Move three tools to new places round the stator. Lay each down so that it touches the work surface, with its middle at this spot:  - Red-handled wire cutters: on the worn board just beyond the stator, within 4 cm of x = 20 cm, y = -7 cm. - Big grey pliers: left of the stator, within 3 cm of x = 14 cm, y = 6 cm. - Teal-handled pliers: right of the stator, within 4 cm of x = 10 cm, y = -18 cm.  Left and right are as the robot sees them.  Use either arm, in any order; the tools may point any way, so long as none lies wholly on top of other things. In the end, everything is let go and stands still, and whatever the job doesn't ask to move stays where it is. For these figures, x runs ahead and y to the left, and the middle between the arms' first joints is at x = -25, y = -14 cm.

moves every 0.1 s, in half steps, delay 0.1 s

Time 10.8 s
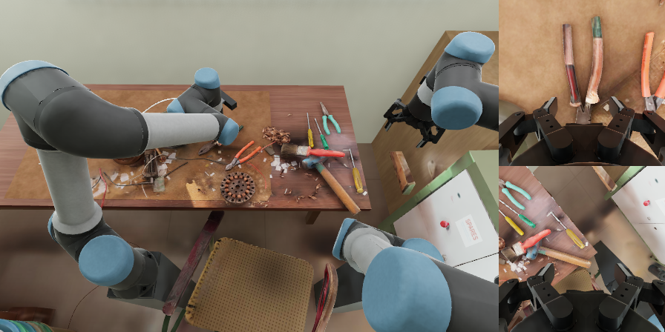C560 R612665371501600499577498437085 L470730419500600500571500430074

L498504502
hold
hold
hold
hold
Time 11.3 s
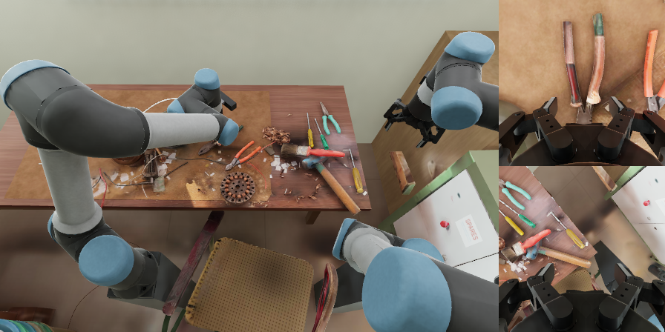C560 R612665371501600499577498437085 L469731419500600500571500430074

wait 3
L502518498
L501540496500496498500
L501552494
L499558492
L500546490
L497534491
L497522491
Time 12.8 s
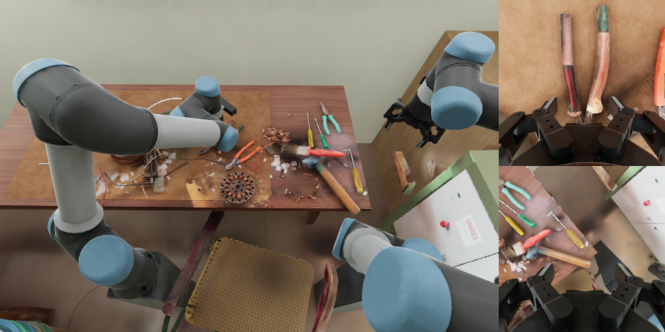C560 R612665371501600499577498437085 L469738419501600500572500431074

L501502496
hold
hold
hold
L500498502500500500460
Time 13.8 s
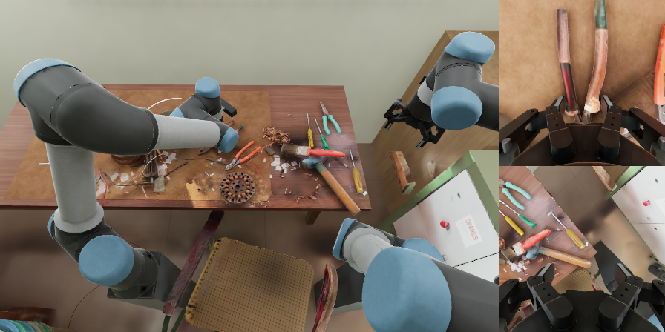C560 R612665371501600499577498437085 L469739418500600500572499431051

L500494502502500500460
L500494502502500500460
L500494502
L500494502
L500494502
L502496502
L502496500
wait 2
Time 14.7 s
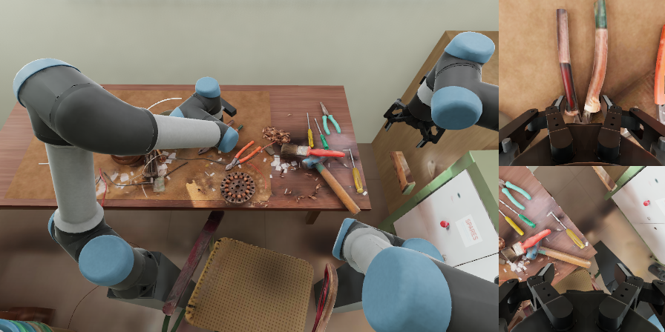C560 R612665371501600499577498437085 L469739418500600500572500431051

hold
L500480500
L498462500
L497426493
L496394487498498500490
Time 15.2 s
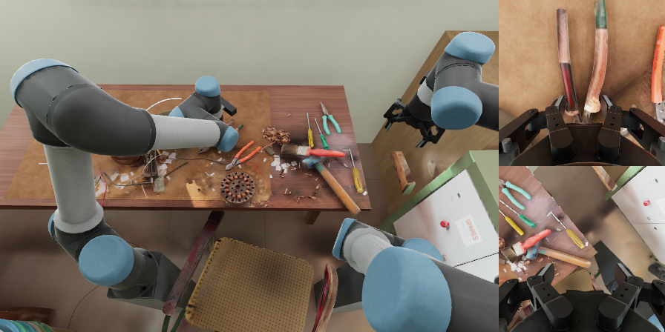C560 R612665371501600499577498437085 L469736418500600500572500431051

L485386447500496500490
L474386406500494500490
L463416364500492500490
L454446332500492500490
L451490327498492500490
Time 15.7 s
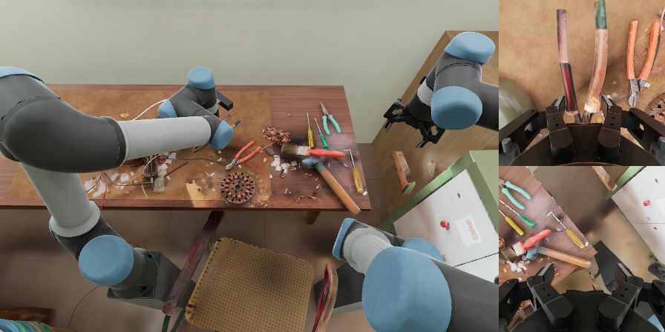C560 R612665371501600499577498437085 L467721408500600501574500433051

L450526331498492500490
L461562365498494500490
L469588397
L481598436
L488598461
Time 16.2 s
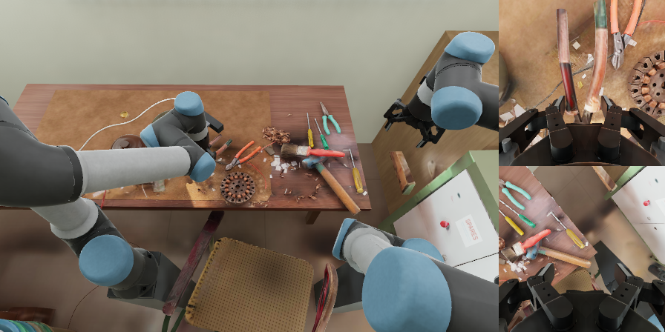C560 R612665371501600499577498437085 L461723387500600500576500435051

L494584479
L496570489
L497548493
L499532496
L499520496
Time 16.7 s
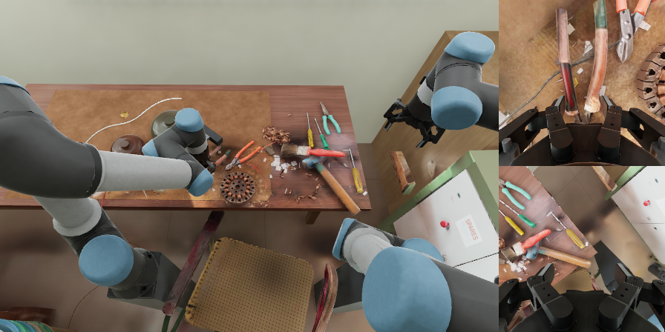C560 R612665371501600499577498437085 L460736382501600500577500436051

L498512498
L498508498
L498506498
L498506498
L500504498
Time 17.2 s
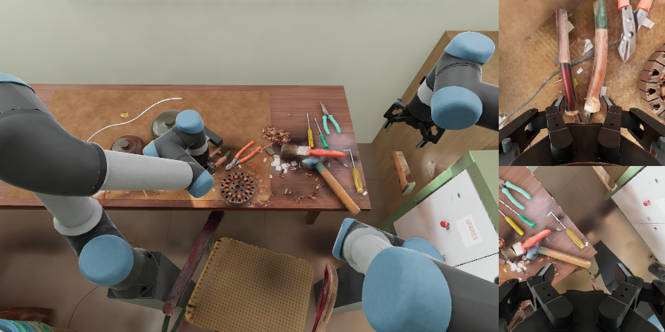C560 R612665371501600499577498437085 L460738382501600500577500436051

hold
hold
hold
hold
hold
R495512517500496500500 L500502500502500500519
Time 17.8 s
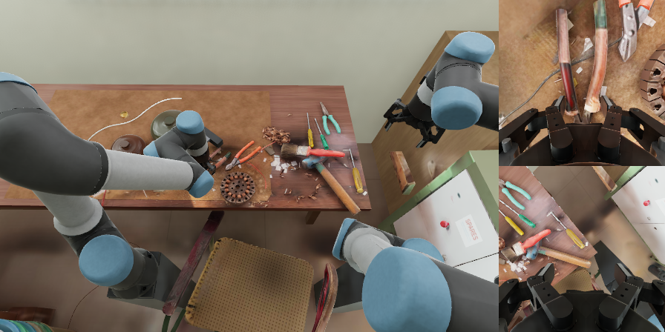C560 R612665371501600499577498437085 L459738382500600500577499436051

R490526537500492500500 L500506500502500500519
R478548569500484500500 L500478500502500500519
R469568596500478500500 L500450500500500500519
R460588625500468500493 L496404499500500500519
R454602646500460500493 L492366501500500500505
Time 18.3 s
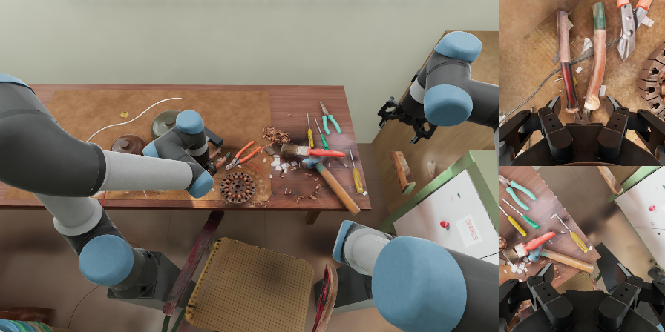C560 R610670378502600499581498441085 L459736382500600500577500436067

R450612660500454500491 L460342497
R446614667502448502490 L428328494
R446616671502444502492 L389348487
R443618673502442502495 L359370483
R443618675502440502493 L349400482
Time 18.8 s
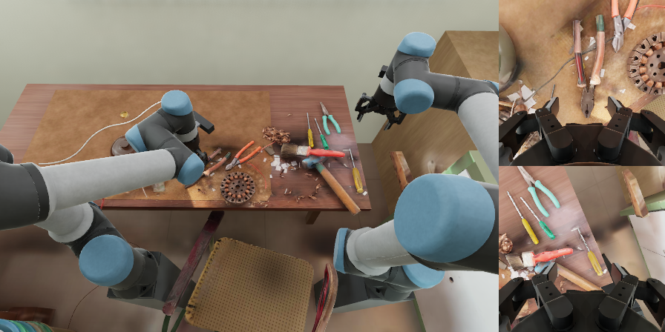C560 R603686401501600499593499462076 L452715381500600500577500436070

R443620675502440500494 L349420482
R445620675502440500494 L365438482
R445620675502440500495 L381452483
R446618667502446502500 L405464485
R449614662502450502500 L425474487
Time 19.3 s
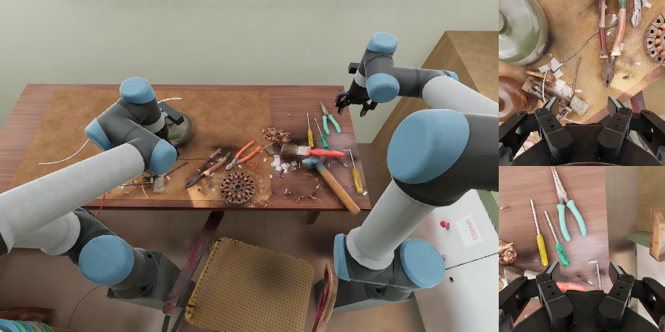C560 R595704426501600499600499492069 L431703379500600500577500436070

R455612638502456502500 L449484491
R461612619502462500500 L468490494
R470606588500470500500 L482494497
R479600563500476500500 L490496498
R487584540500484500500 L494498499
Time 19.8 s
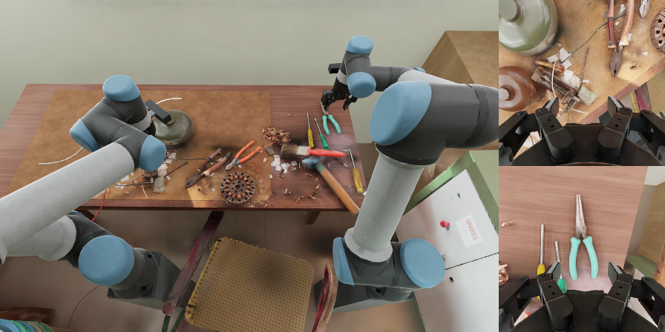C560 R589720446500600500599500514068 L424701377500600500577500436070

R492570525500490500500 L496498499
R496548513
R496530510
R497518506
R497510504
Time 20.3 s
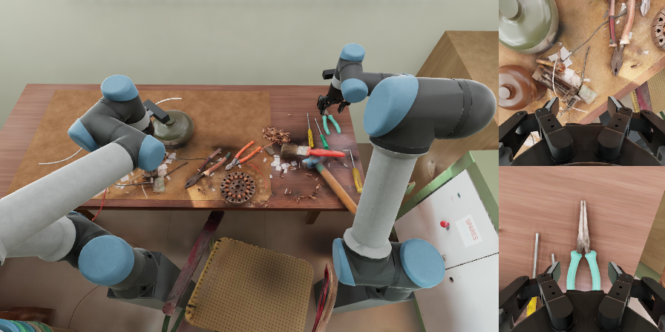C560 R588730449500600499598500519068 L423700377500600500577500436070

R497506504
R498504502
hold
hold
hold
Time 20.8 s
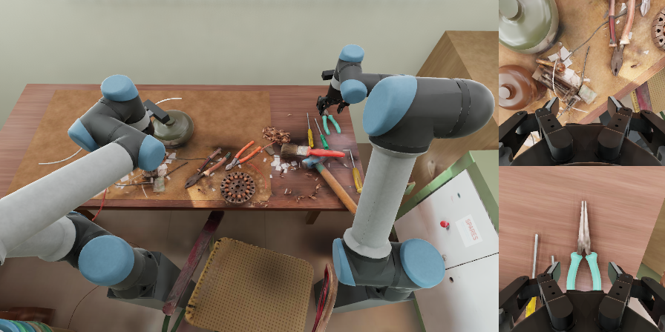C560 R587731450500600500598500520068 L423700377500600500577500436070

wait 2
R502520502
R504540503500498500500
R504550503
R504554501
R504542499
R504530499
R505518497
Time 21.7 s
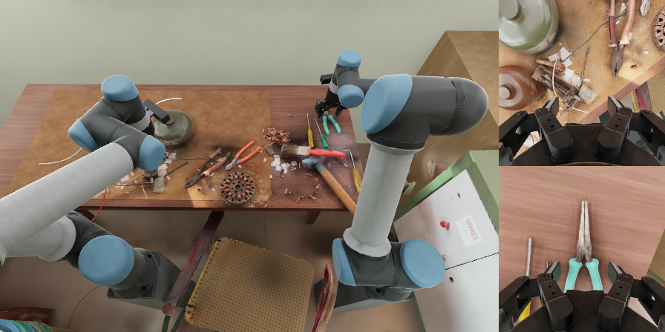C560 R587737451500600500598500521068 L424700377500600500577500436070

R503512496
R503506496
R503504496
R503504496
R503502496
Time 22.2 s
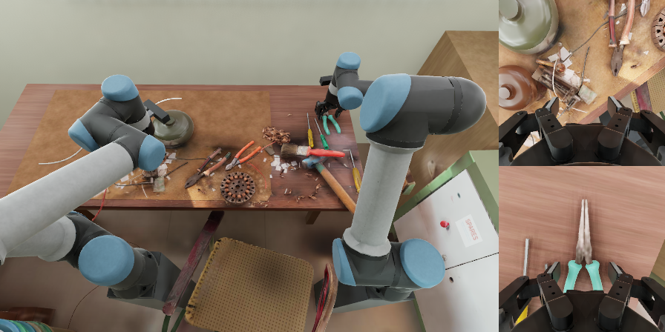C560 R588739450500600500598500521068 L424700377500600500577500436070

hold
hold
hold
hold
R500498502502500500460
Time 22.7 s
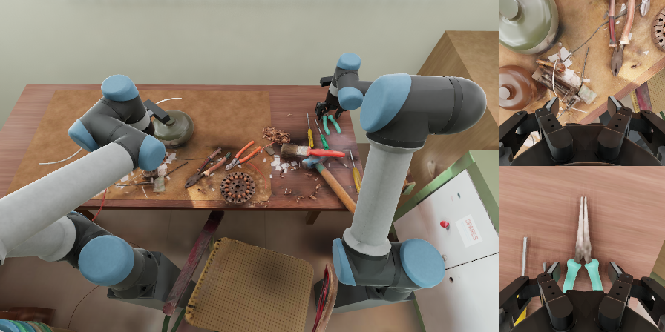C560 R588739450500600499598500521068 L424700377500600500577500436070

R500498502502500500460
R500498502502500500460
hold
R500496502500500500460
R500496500500500500460
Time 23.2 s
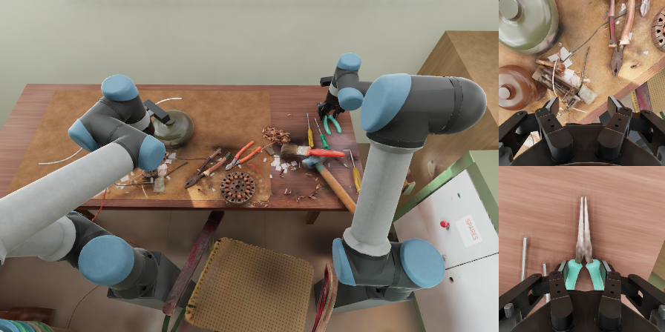C560 R588739450500600500598500521046 L424700377500600500577500436070

R500496500500500500460
R500496500500500500460
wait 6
R500478502
R500458502
R493418493500502500490
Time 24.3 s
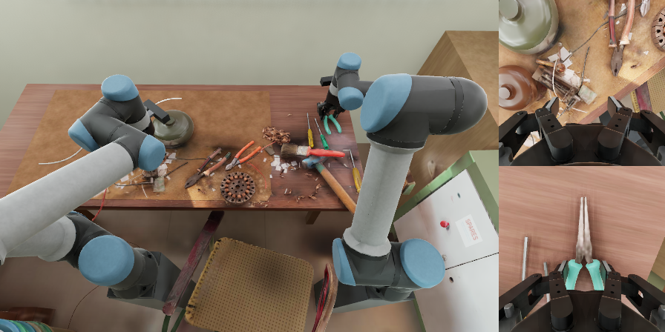C560 R588738450500600500598500521046 L424700377500600500577500436070

R487384483500506500490
R455384445500512500490
R422392409500518500490
R392424376500524500490
R372454350500528500490
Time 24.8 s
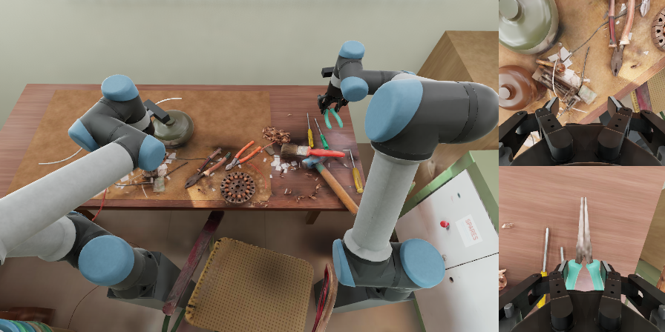C560 R585725447500600500598500517046 L424700377500600500577500436070

R363478334500532500490
R356492327500536500490
R354498322500538500490
R355502320500538500490
R353504320500538500490
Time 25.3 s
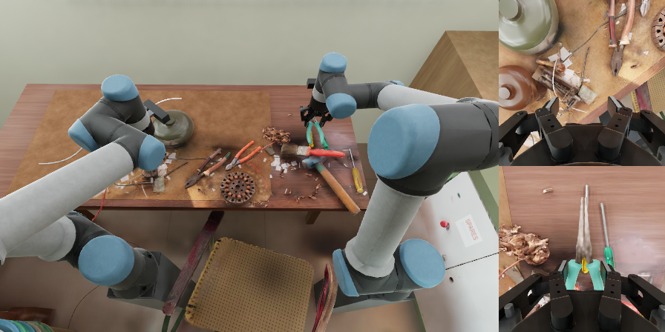C560 R563718421500600500600500499046 L424700377500600500577500436070

R353504320500538500490
R353504320500538500490
R355504320500536500490
R362518328500532500490
R368530335500530500490
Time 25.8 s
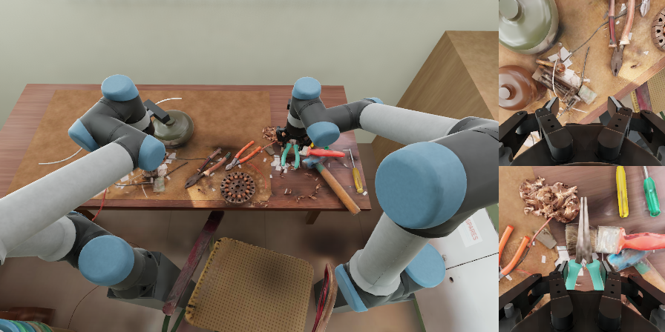C560 R541718395500600500598500479046 L424700377500600500577500436070

R394562366500524500490
R417588394498520500490
R447602430498514500490
R469608454498508500490
R484596473
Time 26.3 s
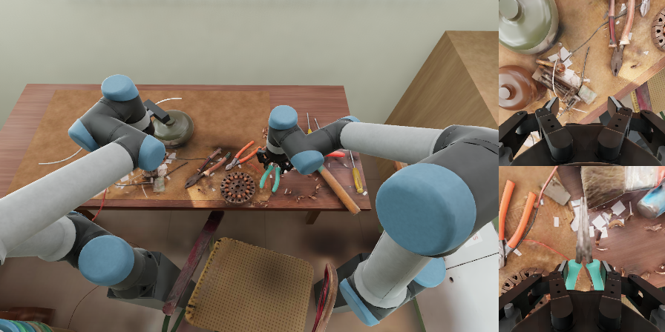C560 R526725377500600501595501468046 L424700377500600500577500436070

R493582483
R498560489
R499540492
R501526492
R501518492
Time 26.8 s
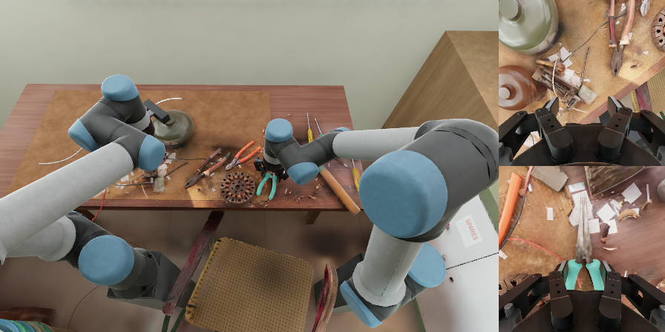C560 R524736375499600501594501466046 L424700377500600500577500436070

R501514492
R501512494
R501510494
R501506496
R500504498
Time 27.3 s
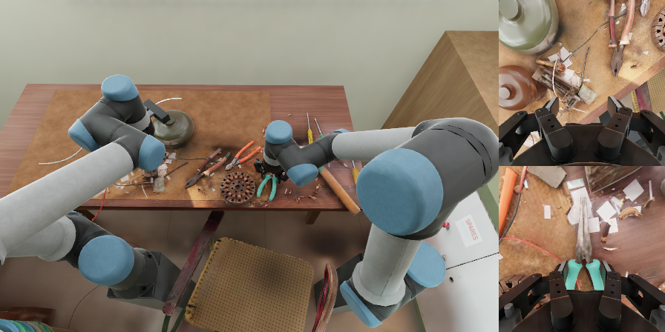C560 R524738374500600500594500466046 L424700377500600500577500436070

hold
hold
hold
R500496500500500500519
R500496500500500500519
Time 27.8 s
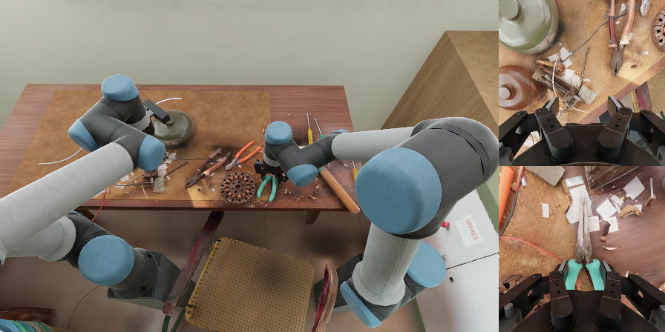C560 R524739374500600500594500466046 L424700377500600500577500436070

R500476500500500500519
R500456502500500500519
R498420502502500500518
R497394504
R497378504
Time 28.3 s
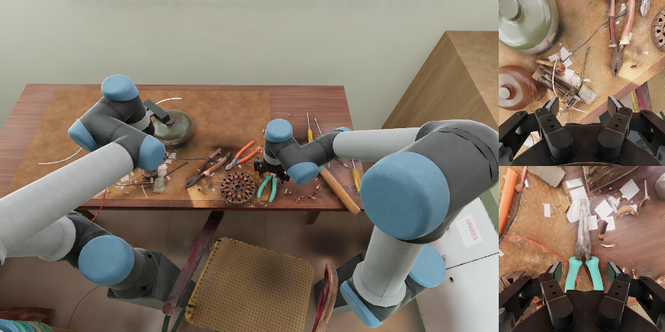C560 R524735374500600499594500466064 L424700377500600500577500436070

R499372504
R499382504
R499394504
R499414504
R500430502
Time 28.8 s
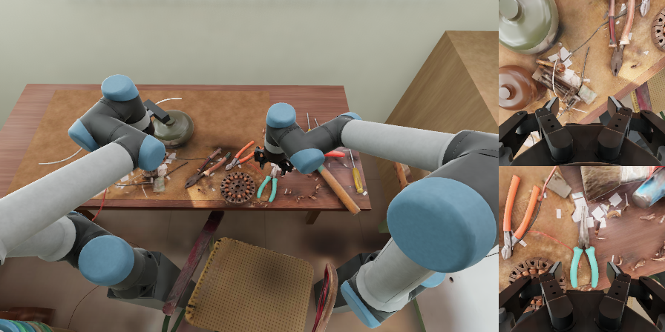C560 R524718374500600500594500466064 L424700377500600500577500436070

R500450502
R500468502
R499480504
R499486504
R499490504
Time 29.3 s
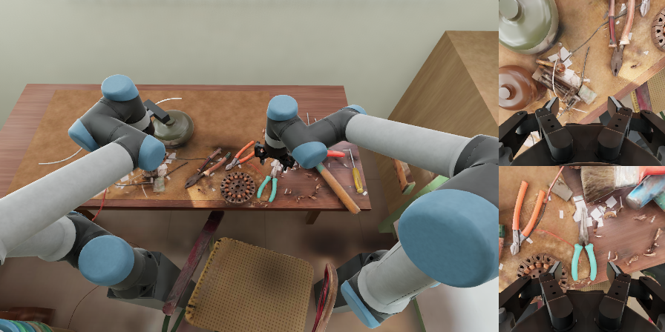C560 R524712373500600500594500466064 L424700377500600500577500436070

R499492504
R499492504
R500494502
hold
hold
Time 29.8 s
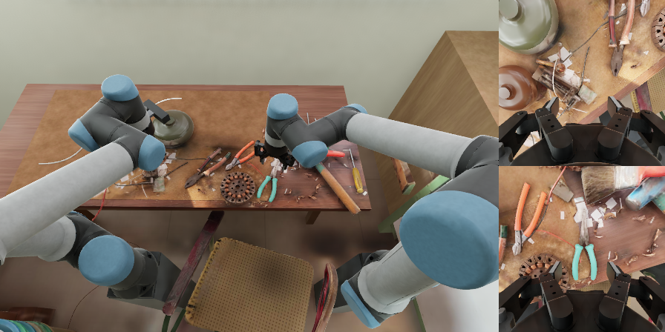C560 R524711374500600500594500466064 L424700377500600500577500436070

hold
hold
hold
hold
hold
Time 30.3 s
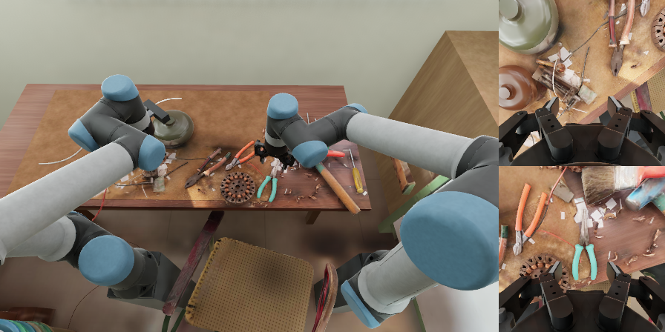C560 R524710374500600500594500466064 L424700377500600500577500436070

hold
hold
hold
hold
hold
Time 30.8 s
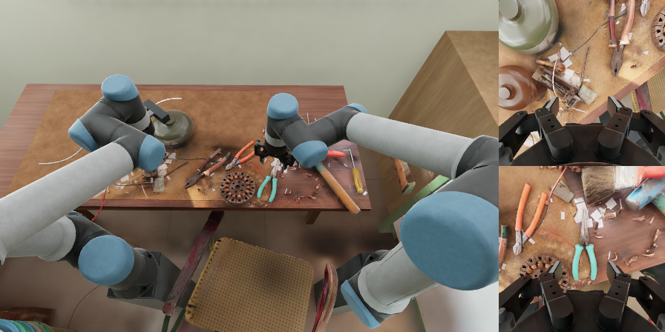C560 R524710374500600500594500466064 L424700377500600500577500436070

hold
hold
hold
hold
hold
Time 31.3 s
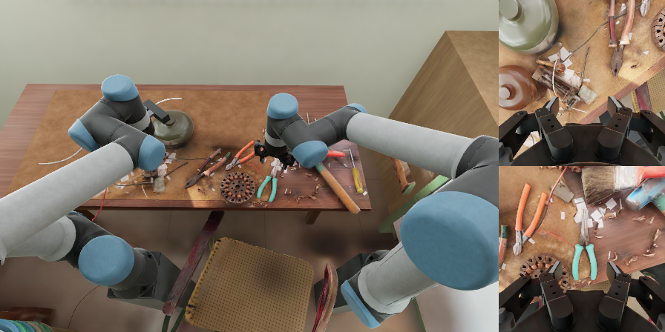C560 R524710374500600500594500466064 L424700377500600500577500436070

done
